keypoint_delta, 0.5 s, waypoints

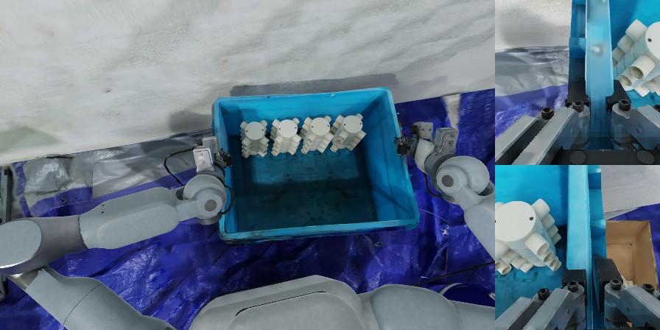R 460 906 356, -7 78 63, 100 4 6, 7. L -86 904 317, 2 77 64, 99 -12 10, 8. Camera 1364, 0 96 28, 100 0 0

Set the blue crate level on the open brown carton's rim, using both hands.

R518499502510501500495501499 L516501507493500501508498503
